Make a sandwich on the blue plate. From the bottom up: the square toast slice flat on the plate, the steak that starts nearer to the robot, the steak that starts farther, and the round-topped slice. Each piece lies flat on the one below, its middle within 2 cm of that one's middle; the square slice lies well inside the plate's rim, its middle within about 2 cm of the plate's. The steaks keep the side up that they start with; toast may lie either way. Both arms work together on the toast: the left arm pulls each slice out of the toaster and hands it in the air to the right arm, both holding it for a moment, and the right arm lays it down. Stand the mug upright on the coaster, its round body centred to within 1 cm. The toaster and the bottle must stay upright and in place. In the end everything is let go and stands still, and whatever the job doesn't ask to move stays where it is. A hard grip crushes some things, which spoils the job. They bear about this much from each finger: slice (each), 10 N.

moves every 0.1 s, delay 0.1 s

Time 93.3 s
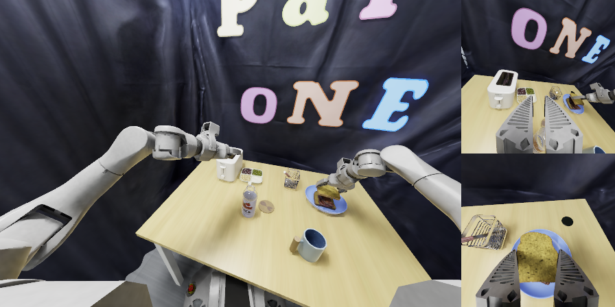C530 R636640391514587548592507462105e613570274 L505577389556549567583472451030e388557287 E500530

R505504498498502499500 L499497501
R502505498
R499503500e503496500
R498503499e503496499
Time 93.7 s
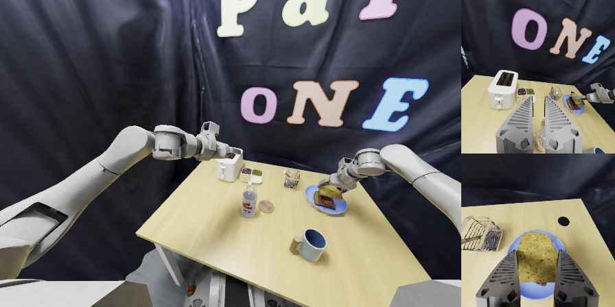C530 R636641390515588546592505460105e613570275 L505576389556549567583472451030e387556287 E500530

R502499501
hold
hold
hold
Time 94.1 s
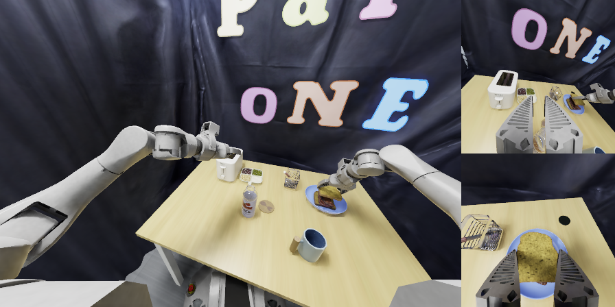C530 R637641390515588546591505460105e613569275 L505576389556549567583472451030e387555287 E500530

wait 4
R500506499
R499511499
R499513498
R499512497
R500509498
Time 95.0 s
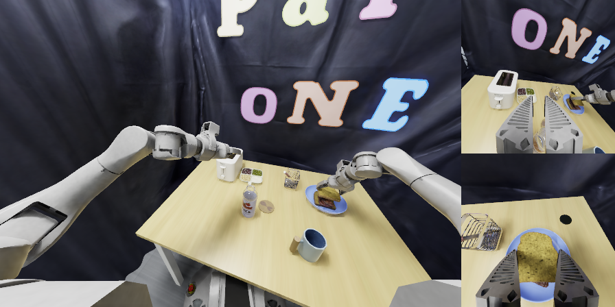C530 R636644390515587546591506460105e613570275 L505576389556549567583472451030e387555287 E500530

R500508498
R500508498
R500508498
R500508498
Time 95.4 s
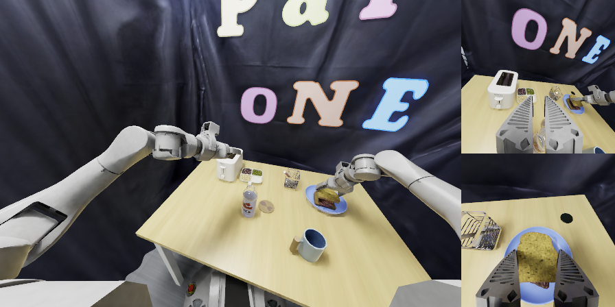C530 R636647390515587546591506460105e612571274 L505576389556549567583472451030e387555287 E500530

R500506498
R501504498499500500516
R501503498499500500516
R500501499500500500510
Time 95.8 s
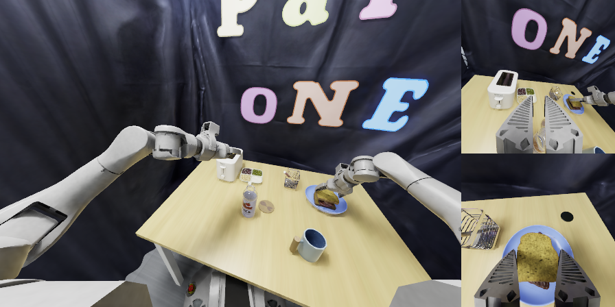C530 R637648390515588546591506460118e612571274 L505576389556549567583472451030e387555287 E500530

hold
hold
hold
hold
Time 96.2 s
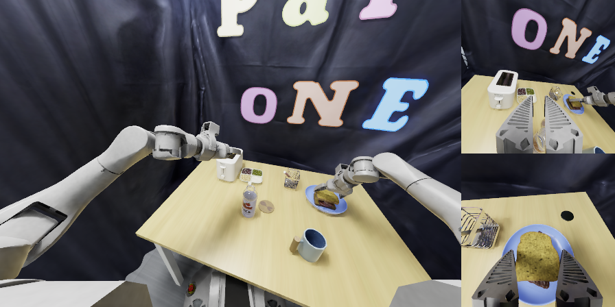C530 R636647390515588546591505460119e613570273 L505576389556549567583472451030e387555287 E500530

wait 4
R499482499
R498464497500498500500
R491469484502490501500
R486481474504484501500
R489500471501488500500
